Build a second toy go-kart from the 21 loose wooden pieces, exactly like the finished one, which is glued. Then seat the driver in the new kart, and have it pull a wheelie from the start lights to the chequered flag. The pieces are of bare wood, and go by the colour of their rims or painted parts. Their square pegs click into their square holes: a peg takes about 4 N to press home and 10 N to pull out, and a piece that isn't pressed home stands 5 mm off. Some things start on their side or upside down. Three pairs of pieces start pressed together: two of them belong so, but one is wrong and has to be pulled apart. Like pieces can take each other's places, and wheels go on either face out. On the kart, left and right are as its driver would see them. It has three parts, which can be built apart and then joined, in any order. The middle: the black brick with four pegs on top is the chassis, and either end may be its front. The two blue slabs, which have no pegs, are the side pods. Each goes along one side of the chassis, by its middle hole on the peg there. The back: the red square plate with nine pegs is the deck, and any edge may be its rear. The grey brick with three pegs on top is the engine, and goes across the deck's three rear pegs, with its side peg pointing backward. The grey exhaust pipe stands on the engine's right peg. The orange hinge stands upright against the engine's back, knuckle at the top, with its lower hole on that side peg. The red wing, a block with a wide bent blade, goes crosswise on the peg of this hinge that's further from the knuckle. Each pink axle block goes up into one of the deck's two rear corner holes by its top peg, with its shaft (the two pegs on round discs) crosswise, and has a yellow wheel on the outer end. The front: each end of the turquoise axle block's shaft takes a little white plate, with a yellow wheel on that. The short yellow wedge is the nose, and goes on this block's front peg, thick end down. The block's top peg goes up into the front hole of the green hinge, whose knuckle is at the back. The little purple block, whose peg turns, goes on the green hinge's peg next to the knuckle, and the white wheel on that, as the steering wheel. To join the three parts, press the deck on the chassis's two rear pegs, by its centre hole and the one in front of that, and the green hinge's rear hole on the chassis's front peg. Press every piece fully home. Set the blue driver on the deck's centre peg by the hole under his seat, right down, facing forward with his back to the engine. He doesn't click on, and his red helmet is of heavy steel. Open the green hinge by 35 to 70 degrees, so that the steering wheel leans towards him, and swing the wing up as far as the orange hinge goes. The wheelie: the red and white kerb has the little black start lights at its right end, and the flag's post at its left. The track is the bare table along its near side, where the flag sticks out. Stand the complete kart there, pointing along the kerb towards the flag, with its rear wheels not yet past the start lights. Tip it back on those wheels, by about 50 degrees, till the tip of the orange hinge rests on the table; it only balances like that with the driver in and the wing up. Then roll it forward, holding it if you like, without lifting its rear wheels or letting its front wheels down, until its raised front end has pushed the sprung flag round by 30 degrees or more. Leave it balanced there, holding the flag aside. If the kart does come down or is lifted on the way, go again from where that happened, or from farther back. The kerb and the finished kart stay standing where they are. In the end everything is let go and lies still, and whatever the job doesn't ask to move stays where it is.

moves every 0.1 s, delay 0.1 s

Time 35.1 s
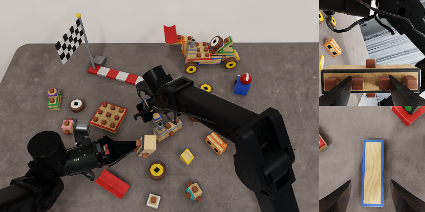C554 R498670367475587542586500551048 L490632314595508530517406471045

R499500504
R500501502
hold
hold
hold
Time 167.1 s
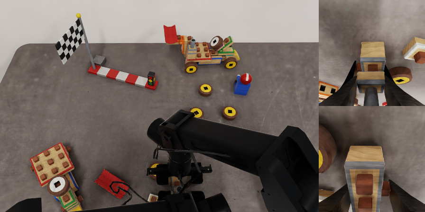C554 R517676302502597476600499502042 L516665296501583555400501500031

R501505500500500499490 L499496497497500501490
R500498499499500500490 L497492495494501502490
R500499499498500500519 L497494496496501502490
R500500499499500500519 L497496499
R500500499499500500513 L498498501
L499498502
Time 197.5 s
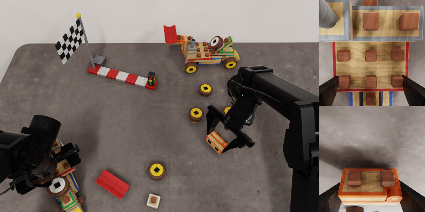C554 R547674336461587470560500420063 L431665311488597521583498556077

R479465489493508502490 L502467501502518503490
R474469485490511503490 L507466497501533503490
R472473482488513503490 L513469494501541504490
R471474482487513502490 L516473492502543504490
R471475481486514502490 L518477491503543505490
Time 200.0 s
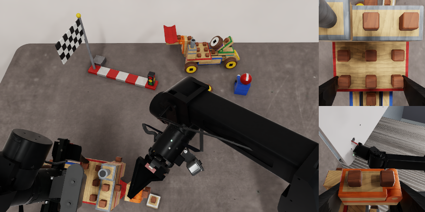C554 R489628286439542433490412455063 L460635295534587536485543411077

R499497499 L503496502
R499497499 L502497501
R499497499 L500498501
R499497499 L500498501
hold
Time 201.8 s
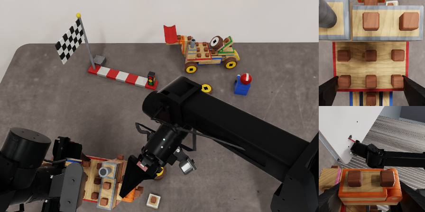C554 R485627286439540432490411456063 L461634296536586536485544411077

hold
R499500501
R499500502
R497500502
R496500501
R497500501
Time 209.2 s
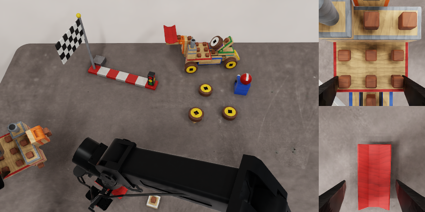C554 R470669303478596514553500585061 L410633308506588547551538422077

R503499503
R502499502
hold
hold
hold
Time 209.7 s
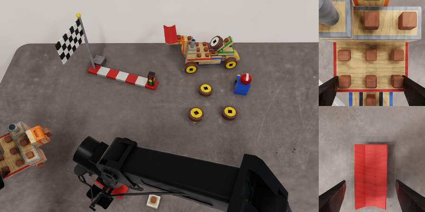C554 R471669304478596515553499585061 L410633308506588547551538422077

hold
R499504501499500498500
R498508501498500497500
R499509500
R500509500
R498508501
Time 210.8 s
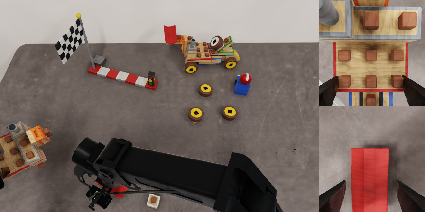C554 R470673305481597514553498585061 L410633308506588547551538422077

R499505500
R499503500499499500490
R499503500499499500490
R499503499499500500494
R499502499
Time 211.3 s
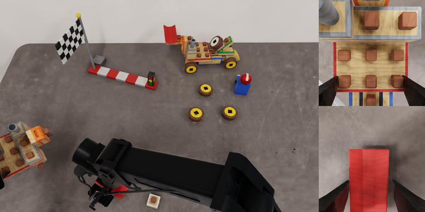C554 R470674306481597514553498585052 L410633308506588547551538422077

R499501499
hold
R499501499500500500479
R500501500500500500479
R500500500500500500488
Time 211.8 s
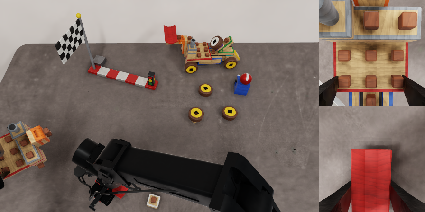C554 R470675305481597513553499585043 L410633308506588547551538422077

R500500500500500500488
R500500500500500500488
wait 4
R500492500 L511500499499507500490
R500484500 L522500497498514500490
R507471497501503505490 L535500495498518500490
R515460494501507509490 L542498495499518500490
R528455491500514518490 L543498494500517500490
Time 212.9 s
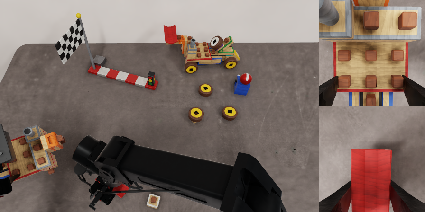C554 R471670305480597513553499585043 L417634307512589543539536415077

R539459490500518525490 L541500493500515500490
R544460491499521531490 L540501493500514500490
R541459492499522535490 L540502494500514500490
R539458494497521540490 L540501495500515500490
R538457495497521543490 L540501496501515500490
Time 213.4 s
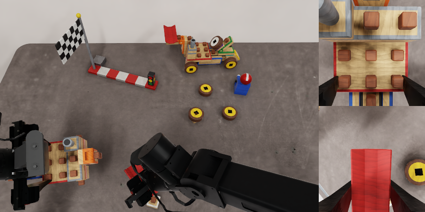C554 R493650299445581523571530564043 L441633305526589537511536407077

R529458497496518545490 L533500497502515500490
R522460499495514546490 L526498499503514499490
R508464500495509546490 L514498501502509499490
R498466500496506546490 L507497502502504499490
R477469501498502544490 L502497503
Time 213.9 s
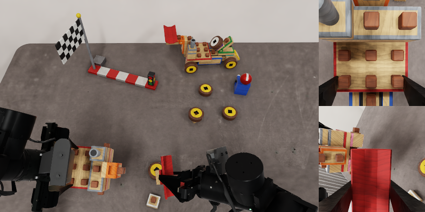C554 R505636298412534534546579540043 L453634303534589532493536407077

R462470503500500542490 L501497502
R467473503502499528490 L501497502
R480475503504501516490 L500497502
R491483502504501507490 L500498502
R498492501502501503490 L500499502
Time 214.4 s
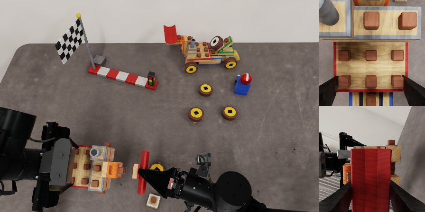C554 R492630298406497534510593536043 L454634304534588532493537407077

R501494500
R501494500
R501494500
R501495500
R501496500
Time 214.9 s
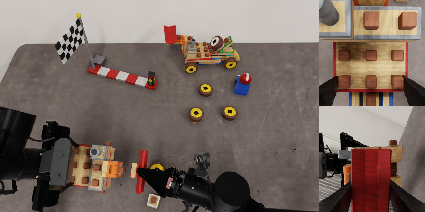C554 R491630299406496534510593537043 L454634304534588533492538408077

R501498500
hold
hold
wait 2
R499503500501498501490
R498505501501497503490
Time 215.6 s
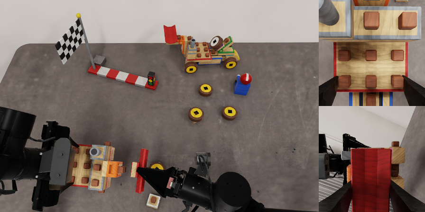C554 R492629299406494534508592538043 L454634304534588533492538408077

R497506501501495504490
R497504500501495504490
R496500499501497503490
R495498499
R496498500
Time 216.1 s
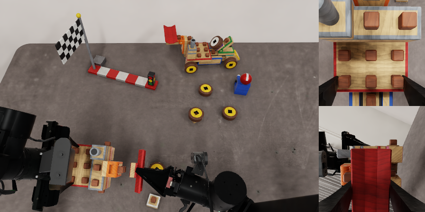C554 R490632299405491530503592539043 L454634304534588533492538408077

R498499500
hold
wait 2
R497500499500500499490
R496500499499500498490
R497501500
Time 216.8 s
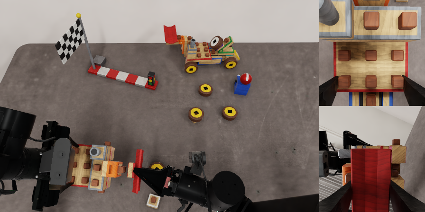C554 R489631299405490529503592539043 L454634304534588533492538408077

R498502500
R499502500
hold
hold
hold
hold
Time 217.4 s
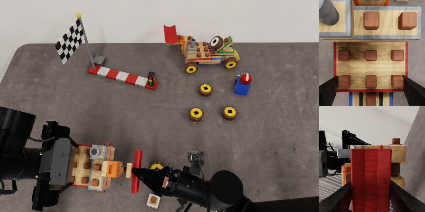C554 R488631299405491530504592538043 L454634304534588533492538408077

hold
R498501500
R495500501
R496499500
hold
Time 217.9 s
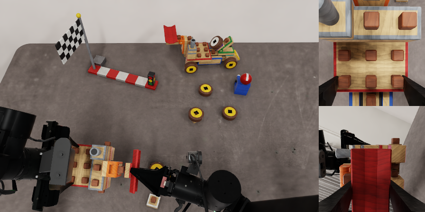C554 R487631299405492530504592538043 L454634304534588533492538408077

hold
hold
R497500499 L502499499500501499490
R494500499 L503499499
R493500499 L505499498500502498490
R494500499500499499490 L506498498500502497490
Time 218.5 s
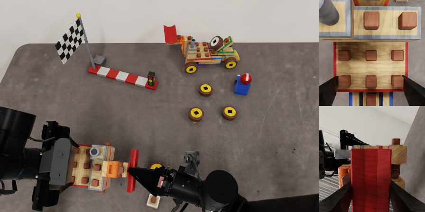C554 R486631300405492530505592538043 L454634304534588533492538408077

R495499498 L507498498499502497490
R497500498 L507498498499502496490
R497499497 L508498497499502496490
R497499497 L508498497499503496490
R498499497 L508498497499503496490
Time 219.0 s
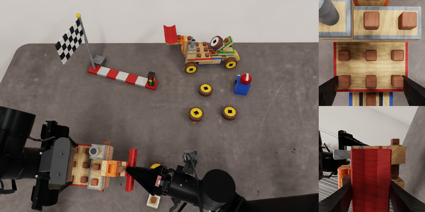C554 R485632300405493531506592538043 L453634304533588533492538408077

R498499497 L508498497499503496490
R498499497 L508498497499503496490
R498499497 L507498497499502496490
R498500497 L506498498500502497490
R499502498 L503499499
R499503499 L503499499
R500503499 L503499499
R500503499 L503499500
R500503499 L503500500
R500503499 L503500500
R500503499 L503499500
R500503499 L503499500
R500502499 L503499500
R500502499 L503500500
R500503499 L503499500
R500501500 L501500500
R500500500 L500500500500500500490
R500500500500500500519
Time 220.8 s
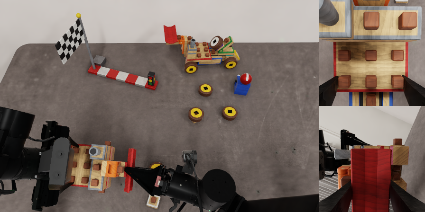C554 R485630299405492530504592539043 L454633304535588533493538408077

R500500500500500500519
R501500502500501500512 L497501501
R502499503 L495501502500498503490
R502498503 L495501502500498503490
R502498502 L495501502500498503490
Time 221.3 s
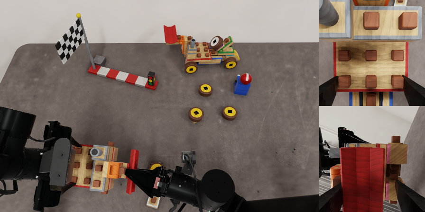C554 R485631299404493529505592538060 L456633303538587532491538408077

R501498502 L495501501500498503490
R501498502 L495502501500498503490
R501499502 L495502501
R508499499 L495502501
R516500496 L496502501
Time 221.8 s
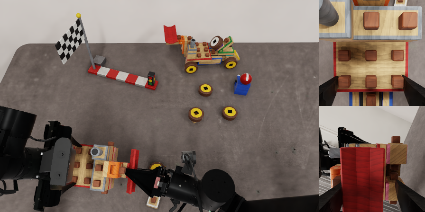C554 R485631299405493529505592538060 L456633303538587532491537408077

R528503498498503495500 L494502502501498502490
R536505500495504489500 L494501502
R539513516490507479500 L502502500500511503490
R539524529486509471500 L509504498499524504490
R538530539484510467505 L521505495500537503490
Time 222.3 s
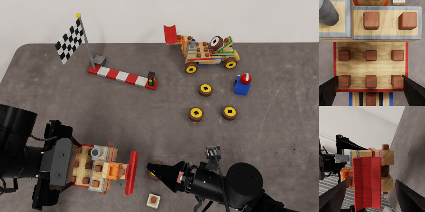C554 R499630303407509536521592533061 L455634304536588529484537409077

R537531541484509467505 L529506492500544501490
R535529543485509468505 L534506490501548498490
R534528544486508470500 L535506488501549497490
R534527545487509470500 L534506487502548494490
R534525546488510470500 L533506486501548491490
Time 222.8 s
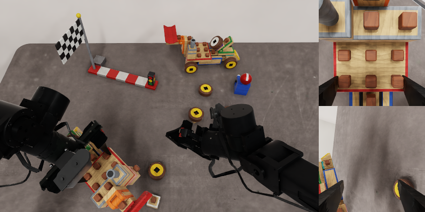C554 R513639323427554541563577509067 L467637304544590505433537435077

R533525546489510470500 L524504487500541490490
R533526546488510470500 L516501487499534490490
R533528544488510470500 L507499487498519493490
R533529543488511469500 L504498488496508496490
R531534539487512468500 L502497489495503497490
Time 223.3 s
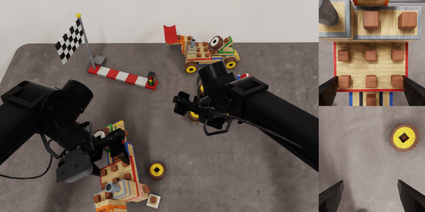C554 R525650348466587537590541487067 L477639304550585484414547483077

R529539534487512467500 L502498489495502498490
R521535516490509477500 L502498489494501498490
R513527502494505487500 L501498489494501498490
R507511499498502495500 L501499491496501499490
R505503501500502497500 L501500495
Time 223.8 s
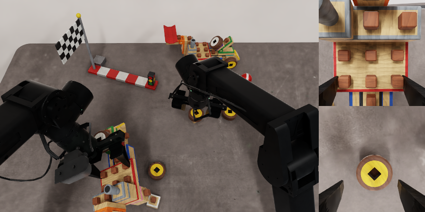C554 R533666361506597525596501472067 L477638302551584480414548483077

R504502501 L500500498
R505502501
R505502500
R505502500
R504502500
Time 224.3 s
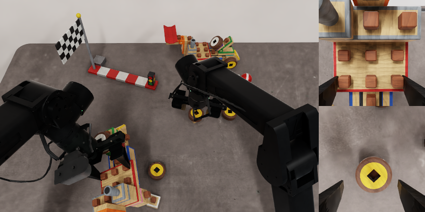C554 R533666362507597525596500471067 L477638301551583479414548483077

R502501500
hold
hold
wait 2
R502505501501500500500
R503509502
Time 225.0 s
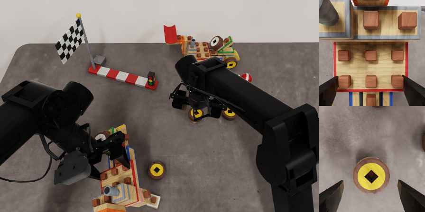C554 R534666362509596525596499471067 L477638301551583479414548483077

R502507502
R500505503
R500507503
R501509502
R501509502
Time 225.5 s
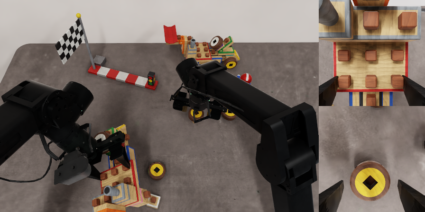C554 R535670362509596526595499470067 L477638301551583479414548483077

R500508502
R500507502
R500505502
R500503501
R499502501500498501492
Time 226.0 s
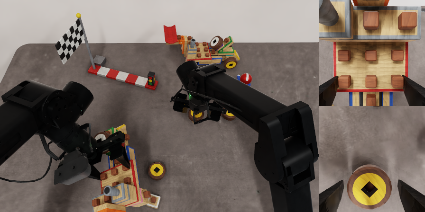C554 R535672363509596526595499470067 L477638301551583479414548483077

R499501500500498501492
R499501500500499501495
hold
hold
hold
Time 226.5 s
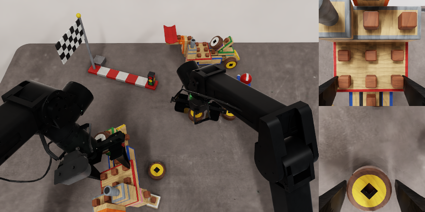C554 R535673363508596526595500470060 L477638301551583479414548483077

R499500500500499500479
R500500500500500500479
R500499500500500500488
R500499500500500500488
R500500500500500500488
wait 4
R500491500
R500483500
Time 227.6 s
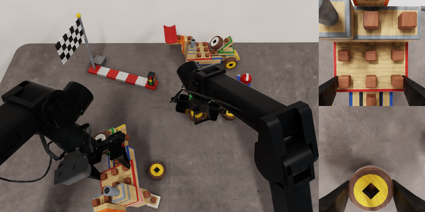C554 R535673363508596525596500471051 L477638301551583479414548483077

R497467497498508507490
R493456493495517514490
R484453480488532524490
R475456468482542531490
R467462459474547532490
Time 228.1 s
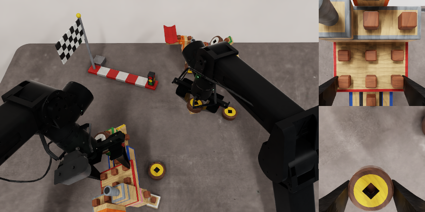C554 R530655360492598517583516446051 L477638301551583479414548483077

R463465459470548530490
R460469458465547526490
R458471457461545524490
R454474457457543520490
R452477458453541518490
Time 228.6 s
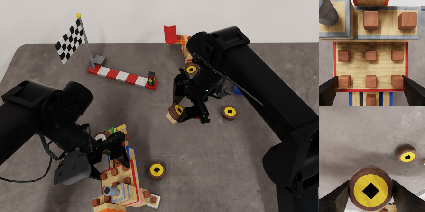C554 R513640342454588488519497402051 L477638301551583479414548483077

R449490463451536514490
R447498470452532512490
R460504482469520507490
R474505491486509503490
R488501498495503501490
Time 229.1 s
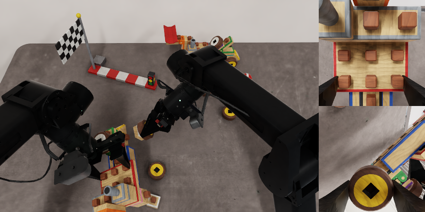C554 R493638328431565468481442421051 L477638301551583479414548483077

R496499498497501501490
R499499497497501501490
R499499497497501500490
R499498497
R499498497
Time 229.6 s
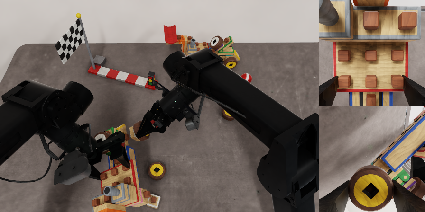C554 R490638328430564468480440423051 L477638301551583479414548483077

R499499497
R499499498
hold
hold
hold
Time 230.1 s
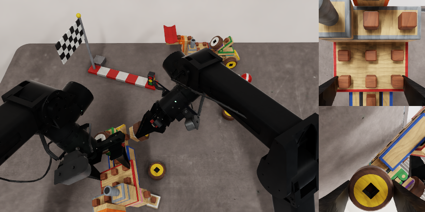C554 R490638327430564468479439424051 L477638301551583479414548483077

hold
R497501500
R495502500
R494503500501499501490
R494503501
R495503501
R497503501
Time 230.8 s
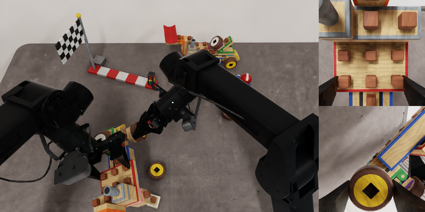C554 R488638327430563467480439423051 L477638301551583479414548483077

R499502501
R500502501
R500502501
R500502501
hold
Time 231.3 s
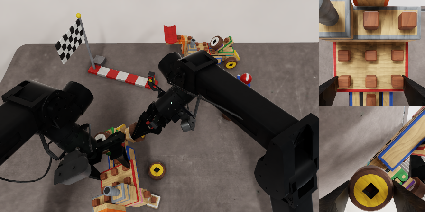C554 R488639327430563467481439423051 L477638301551583479414548483077

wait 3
R500501501
R500502501
R498503501
R496503500
R497502499
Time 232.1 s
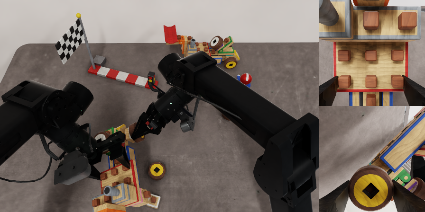C554 R487640327430563467480439423051 L477638301551583479414548483077

R497501499
R498500499
hold
hold
hold
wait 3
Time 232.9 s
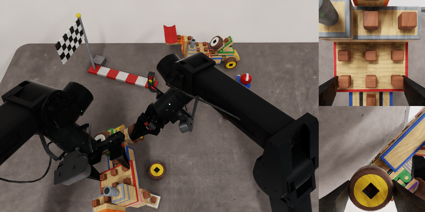C554 R486640327430563467481439423051 L477638301551583479414548483077

hold
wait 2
R503498500
R504496499
R503497499
R502498499
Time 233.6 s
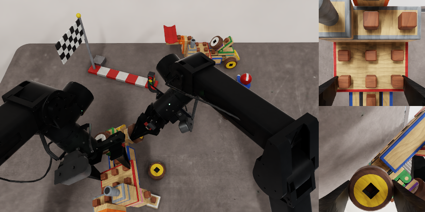C554 R487640327430563467480439424051 L477638301551583479414549483077

R501498499
R500499499
R498500499
R496501499
R497500499
R498500499
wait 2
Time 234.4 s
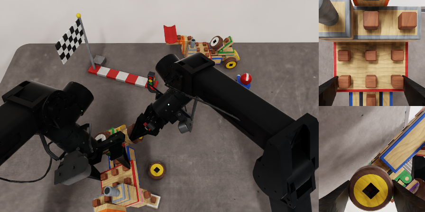C554 R486640327430564468480439423051 L477638301551583479414549483077

hold
hold
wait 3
R498500499 L502499501500500498490
R495502499 L504498502501501497490
R494503499 L506497502502501496490
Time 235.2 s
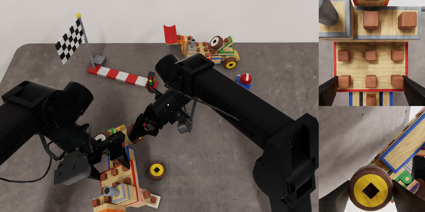C554 R486640327430564468480439423051 L477638301551583479414548483077

R494504498 L508495502502502495490
R495504498 L508495502502502495490
R496503498 L508495502502503495490
R497502498 L509495502502503494490
R497502498 L509495502503503494490
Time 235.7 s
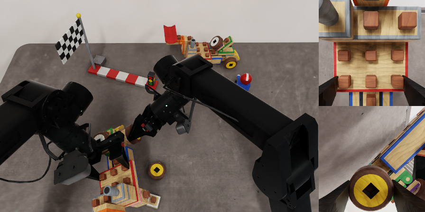C554 R485641327430564468480439423051 L477639301551584479414548482077

R497502498 L509495502503503494490
R497502498 L509495502503502494490
R497502498 L508495501502502494490
R497502497 L508495501502502495490
R498501498 L507496500501502496490
R498501498 L506496501501501496490
R498501498 L505496501501501496490
R498501498 L505496501501501496490
R498501498 L505496501501501496490
R498500498 L505496501501501496490
R499500499 L505496501501501497490
